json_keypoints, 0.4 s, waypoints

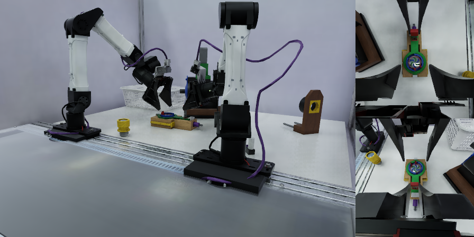R 286 -12 95, -4 96 -28, 100 4 0, 22. L 283 94 91, 2 -82 -57, -100 -2 0, 85. Camera -598 -497 284, 83 50 -23, 51 -86 0
{"right": {"points": [290.1, -127.4, 128.8, 265.1, -13.1, 94.9, 306.6, -11.6, 94.9]}, "left": {"points": [281.4, 192.5, 159.1, 231.1, 93.0, 90.5, 335.7, 94.9, 90.8]}}

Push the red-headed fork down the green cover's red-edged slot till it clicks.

{"right": {"points": [291.5, -126.6, 122.1, 277.1, -11.9, 88.4, 297.5, -11.1, 88.4]}, "left": {"points": [281.4, 192.5, 159.2, 230.8, 93.0, 90.7, 335.8, 94.8, 91.0]}}
